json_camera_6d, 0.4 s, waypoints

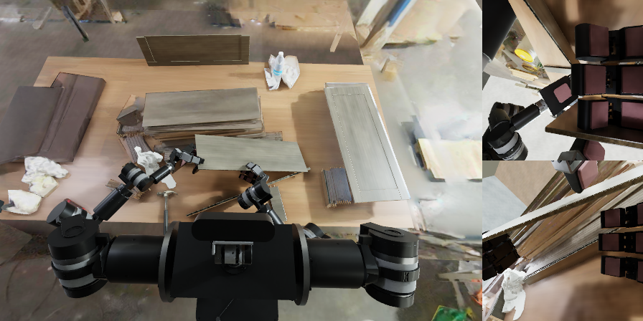R 31 34 1319, 20 -92 35, -33 27 90, 57, tips -27 91 161, -25 150 176, -30 172 152, -28 191 125. L -181 12 1236, 84 -46 -28, -40 -17 -90, 0, tips -15 -100 158, -23 -96 118, -28 -107 89, -28 -125 64. Camera 1370, 0 -43 -90
{"right": {"position": [0.031, 0.034, 1.319], "rotation": [0.921, 0.299, 0.251, -0.334, 0.268, 0.904], "gripper": 0.057, "thumb": [-0.027, 0.091, 0.161], "index": [-0.025, 0.150, 0.176], "middle": [-0.030, 0.172, 0.152], "ring": [-0.028, 0.191, 0.125]}, "left": {"position": [-0.181, 0.012, 1.236], "rotation": [-0.368, -0.870, 0.327, -0.396, -0.172, -0.902], "gripper": 0.000, "thumb": [-0.015, -0.100, 0.158], "index": [-0.023, -0.096, 0.118], "middle": [-0.028, -0.107, 0.089], "ring": [-0.028, -0.125, 0.064]}}

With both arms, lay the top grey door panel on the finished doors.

{"right": {"position": [0.028, 0.024, 1.325], "rotation": [0.924, 0.293, 0.244, -0.324, 0.264, 0.908], "gripper": 0.022, "thumb": [-0.022, 0.093, 0.159], "index": [-0.034, 0.116, 0.145], "middle": [-0.041, 0.135, 0.121], "ring": [-0.038, 0.154, 0.095]}, "left": {"position": [-0.181, 0.012, 1.236], "rotation": [-0.366, -0.871, 0.327, -0.396, -0.172, -0.902], "gripper": 0.000, "thumb": [-0.015, -0.100, 0.158], "index": [-0.023, -0.095, 0.118], "middle": [-0.028, -0.107, 0.088], "ring": [-0.028, -0.125, 0.064]}}
